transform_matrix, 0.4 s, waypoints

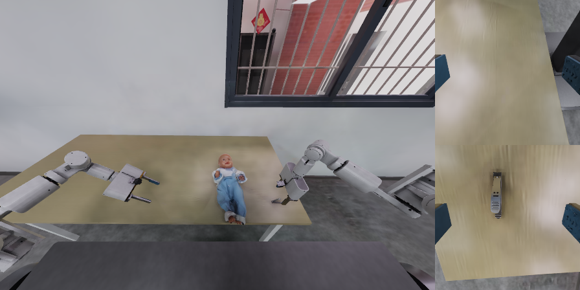R 413 -358 82, 1 8 -100, 100 -7 0, 94. L 397 346 142, -3 -76 -65, -100 4 0, 94. Base. Camera 56 -1 739, 77 1 -64, 0 -100 -1
right matrix: 0.074 0.997 0.009 0.413 0.994 -0.075 0.081 -0.358 0.082 0.003 -0.997 0.082; gripper: 0.094
left matrix: -0.025 -0.999 -0.027 0.397 -0.648 0.036 -0.761 0.346 0.761 -0.002 -0.648 0.142; gripper: 0.094
base: 0.000 0.000 0.000

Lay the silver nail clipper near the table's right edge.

right matrix: 0.078 0.997 0.010 0.409 0.994 -0.079 0.080 -0.355 0.081 0.004 -0.997 0.068; gripper: 0.046
left matrix: -0.024 -0.999 -0.028 0.397 -0.651 0.037 -0.758 0.346 0.759 0.000 -0.651 0.142
